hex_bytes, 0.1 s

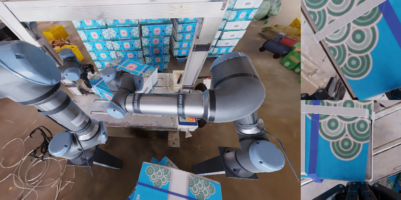R -190 620 419, 4 100 8, 90 0 -44, 0. L -542 626 650, -10 98 16, 52 19 -83, 88. Camera 757, -3 80 60, 100 4 0

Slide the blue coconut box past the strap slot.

8187F17FE800800800FFF8107E87FB800800800003
